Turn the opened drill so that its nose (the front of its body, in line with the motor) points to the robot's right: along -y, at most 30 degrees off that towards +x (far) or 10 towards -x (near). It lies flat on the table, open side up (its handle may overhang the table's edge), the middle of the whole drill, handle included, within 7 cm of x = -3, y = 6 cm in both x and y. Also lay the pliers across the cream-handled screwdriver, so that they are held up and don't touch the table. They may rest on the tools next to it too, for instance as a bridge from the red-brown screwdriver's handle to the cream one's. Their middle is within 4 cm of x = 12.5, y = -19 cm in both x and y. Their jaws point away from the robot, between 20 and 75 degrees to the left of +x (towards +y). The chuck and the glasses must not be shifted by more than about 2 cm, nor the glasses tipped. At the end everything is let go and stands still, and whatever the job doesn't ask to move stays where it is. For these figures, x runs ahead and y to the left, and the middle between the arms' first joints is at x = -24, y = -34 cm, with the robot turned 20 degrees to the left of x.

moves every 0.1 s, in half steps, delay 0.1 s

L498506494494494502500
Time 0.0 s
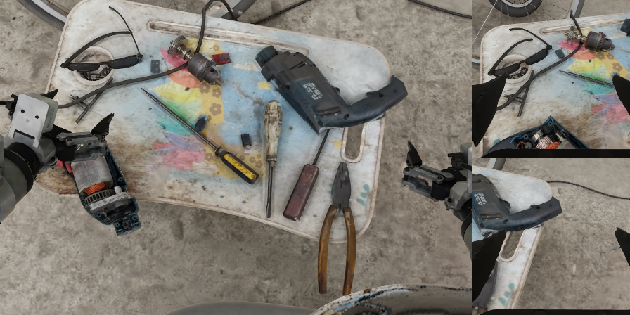C573 R579705320495559581600499507092e637663187 L449704335532558575592499461093e397661193

L499512488488488503500
L505514480484482505500e468470526
L505518476480478507500e437434550
L508524470475478509500
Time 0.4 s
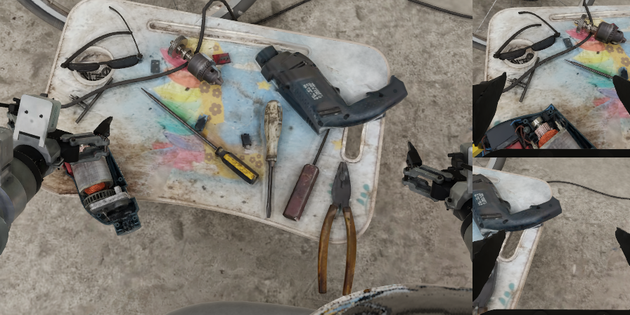C573 R579705320495559581600499507092e637663187 L447707333522566572596498472093e394659196

L506524470476478507500
L506520472478478505500e472480568
L504520474478478505500e480490571
L505520476476478503500
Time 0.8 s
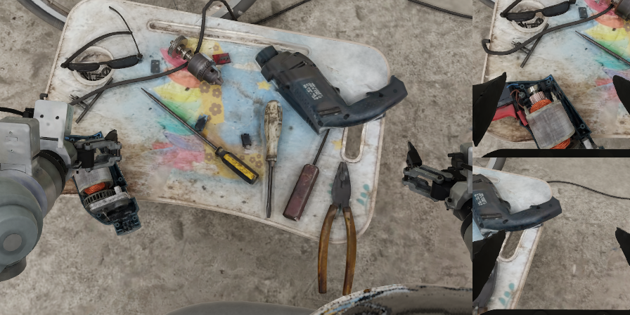C573 R579705320495559581600499507092e637663187 L447712327507579561600499491093e386653209

L505520478476478501500
L503520478478478501500e492496570
L501522478478476499500e490486571
L495522478476476501500
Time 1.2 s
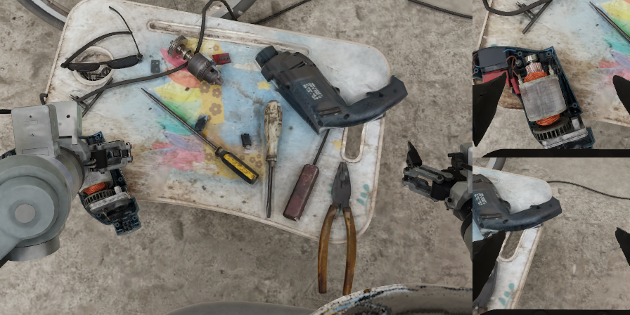C573 R579705320495559581600499507092e637663187 L448717321498589546600499508093e386655222

L497524478476476499500
L501520480478478495500e501498546
L501518484482480495500e491476542
L491512489486484499500
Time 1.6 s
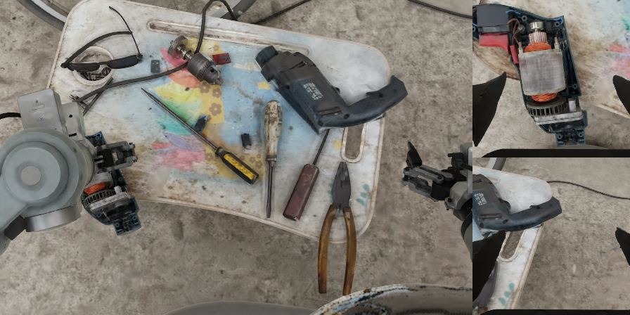C573 R579705320495559581600499507092e637663187 L448721316494595530597499525093e387656232

L497510492492492500500
L498508494494492498500e491476517
L501510490490490497500e489468523
L495510492490490497500
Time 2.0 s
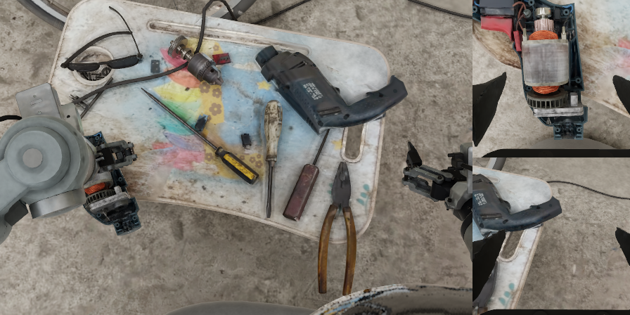C573 R579705320495559581600499507092e637663187 L448723314493597523595499532093e386654236

L497512490490490497500
L497510490492490498500
L500504496496494498500e493478516
Le491476515
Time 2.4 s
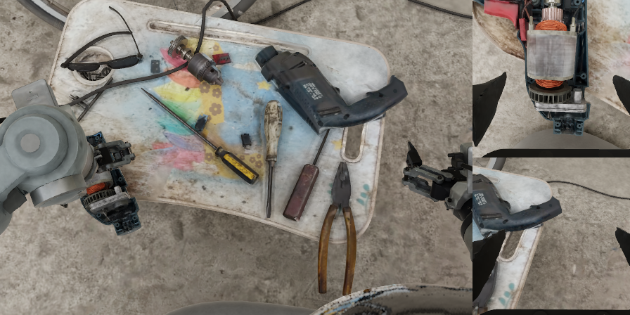C573 R579705320495559581600499507092e637663187 L448725312494598517592499538093e385652239

L496500502
hold
hold
hold
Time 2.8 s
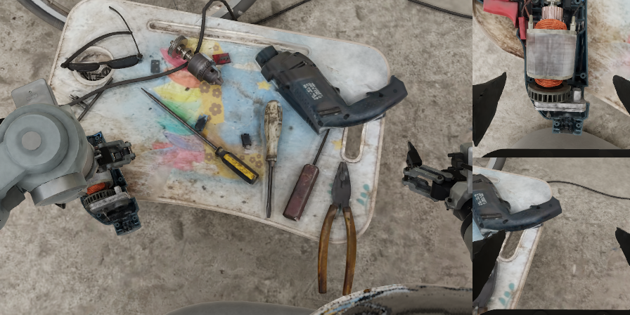C573 R579705320495559581600499507092e637663187 L448725312494598516592499539093e384650240

hold
L496528504500502502500
L496548508
L498546500e498492508
L498538502e495482512
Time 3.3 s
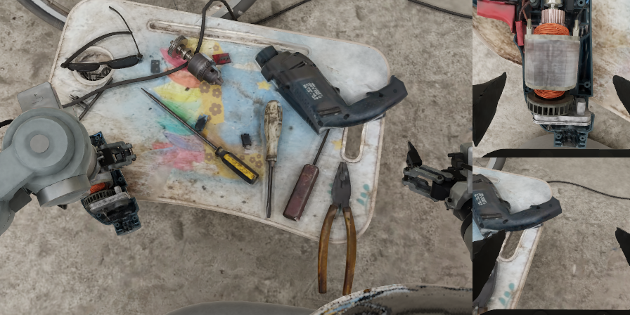C573 R579705320495559581600499507092e637663187 L447731313493598517593500538093e385651240

L492532505
L496532504
L500526502
L500522500e498492508
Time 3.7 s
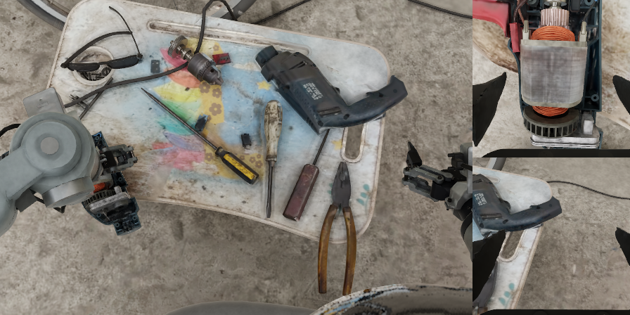C573 R579705320495559581600499507092e637663187 L446737315493598517593500538093e385650242

L500514500e495484510
L496510502
L498512502
L498508500
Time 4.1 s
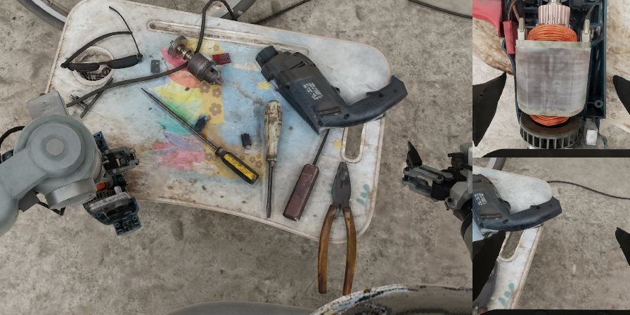C573 R579705320495559581600499507092e637663187 L446740315493598517593500538093e385649243

L502510500
L502514500e498492508
L502512498e498488508
L496502500500502500460
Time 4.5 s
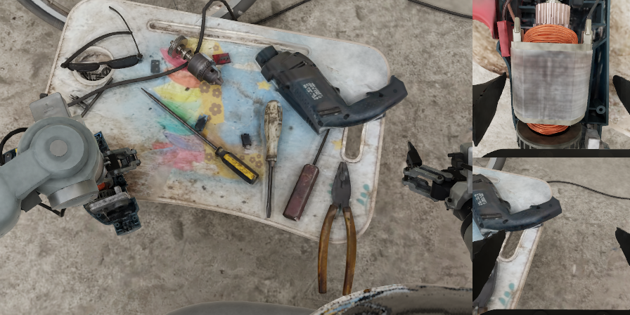C573 R579705320495559581600499507092e637663187 L446742315493598517593500538093e385649244

L500500500500502498460
L500500498498500500460
L500500498498500500460
L500500498500500500460
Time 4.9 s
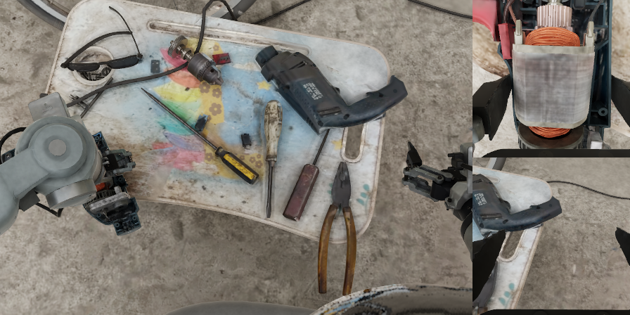C573 R579705320495559581600499507092e637663187 L446742315494598516593500537080e385648244

L500500500500500500460
hold
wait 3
L500490500
L500480500500498500490
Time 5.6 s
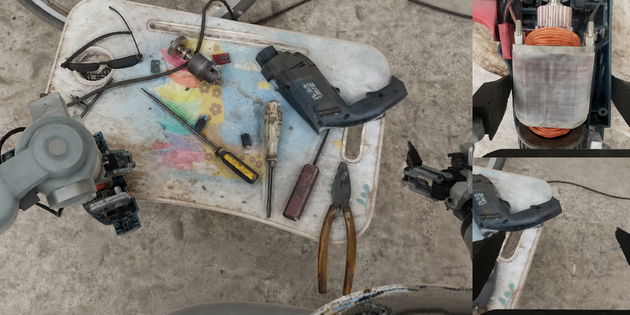C573 R579705320495559581600499507092e637663187 L446742315493598516593500537080e385648244

L508468506502484500490
L515456519504470500490
L528466526504466498490
L535480524504466498490e520520537
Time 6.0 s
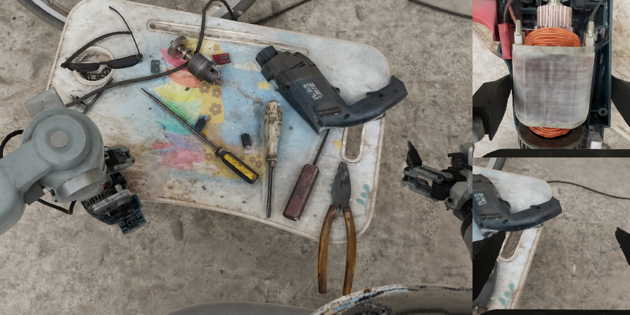C573 R579705320495559581600499507092e637663187 L447738314490599513586502551080e386650246

L533490524504466498490e519514543
L529490524504466500490
L529494524504466500490
L531494524504468498490
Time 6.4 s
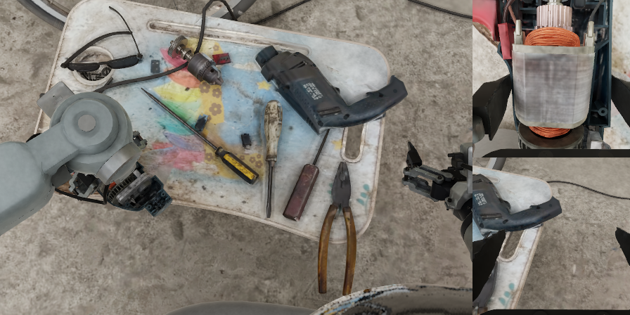C573 R579705320495559581600499507092e637663187 L453737316487599511571502571080e391654255

L529492524504466500490
L529492524504466500490e518468565
L527494524504468500490
L523496523504468500490
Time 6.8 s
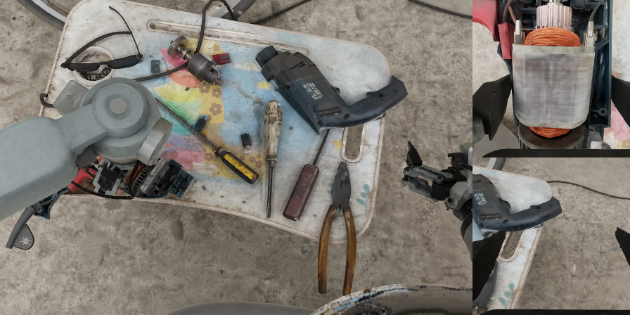C573 R579705320495559581600499507092e637663187 L459737319485599508551501586080e394650266

L517496517502480500490e514482535
L509502515502492500490
L503506514
L505510510502496498490
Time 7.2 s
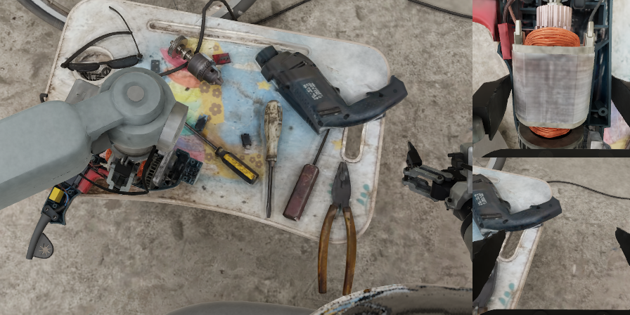C573 R579705320495559581600499507092e637663187 L461738321483598506540501592080e397648272

L505508510502494498490
L503508508e503492510
L505508510e501490510
L501506510
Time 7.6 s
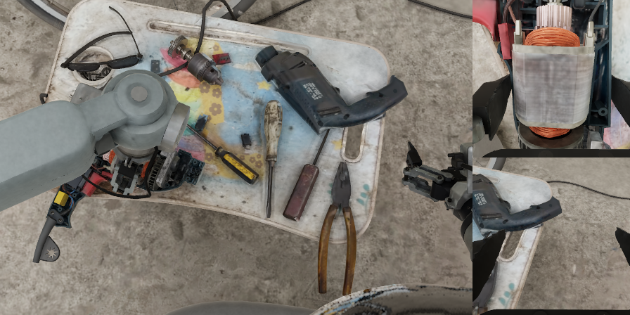C573 R579705320495559581600499507092e637663187 L462741320484599505538501593080e398648273

L501500512
L501498510
L501498510
L503498510
L503498510
L501498510
L502498508
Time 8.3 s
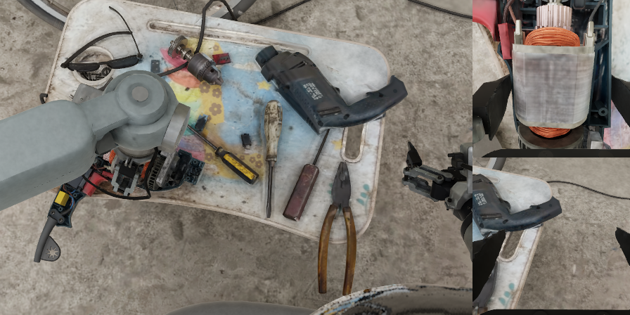C573 R579705320495559581600499507092e637663187 L462742321484599506538501593080e398648273

L500498504
hold
hold
L500498502502500500514
L500498500500500500513
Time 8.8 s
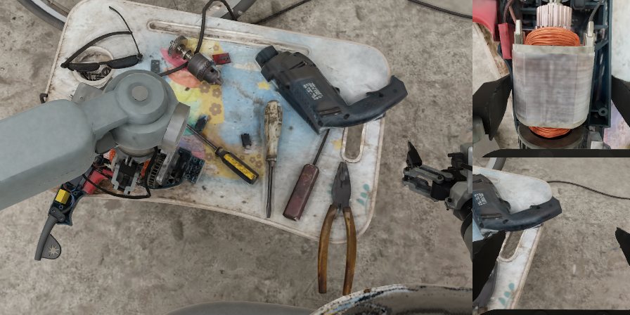C573 R579705320495559581600499507092e637663187 L462742322484599506537500593080e398648273

L502498498500500500512
L498502494498500502505
L498504494
L500504496
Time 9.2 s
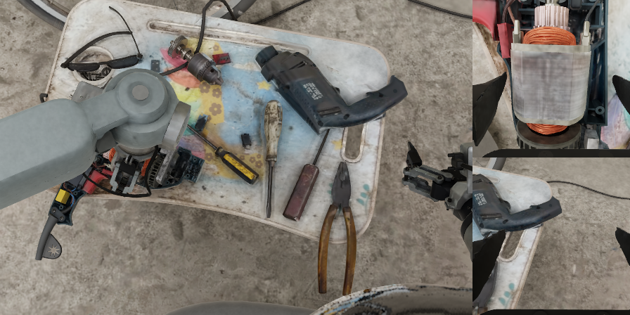C573 R579705320495559581600499507092e637663187 L462741322484598507537500593092e398648274

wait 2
L504480498
L508460497
L510432499
L506418496
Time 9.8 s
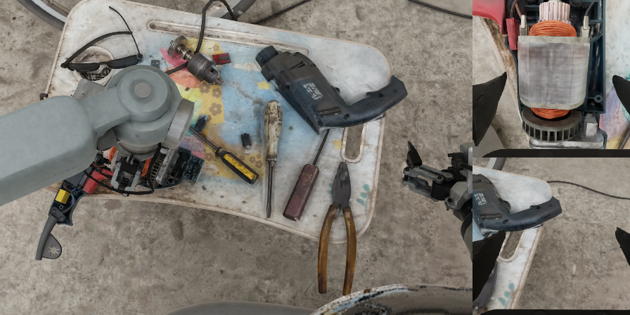C573 R579705320495559581600499507092e637663187 L463736321483598506537501593092e398645275

L486416495504512502500
L466422492504522504500
L457426485502524506500
L457426487504524506500
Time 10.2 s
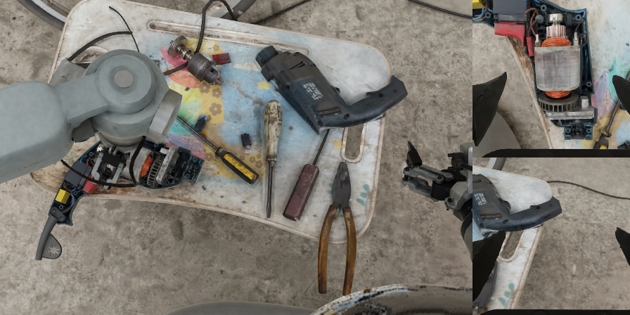C573 R579705320495559581600499507092e637663187 L459720320482598509546500589092e393632275

L475456490504514504500
L492486494
L500500496
hold
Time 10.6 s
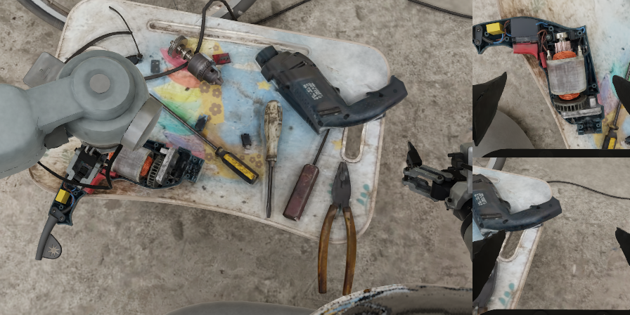C573 R579705320495559581600499507092e637663187 L455713319481597512553500585092e390624271

hold
R492506496492500500491
R487512491482500499491
R477510491476500501478e506522564
R471510490472500498482e536488604
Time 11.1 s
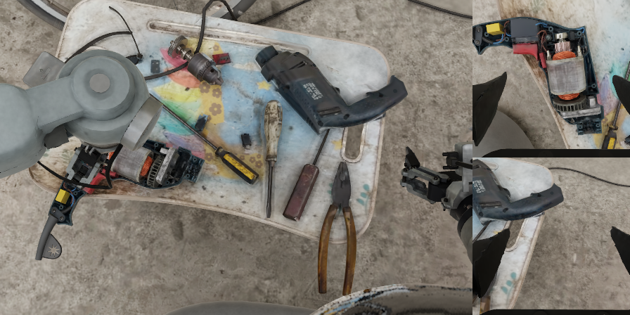C573 R578708318496567574600499506084e636666192 L455713319481597512553500585092e390624271

R471512488470498496478
R469514488470498496486
R467520486468498496492e511490615
R463522486468498496500e495498610
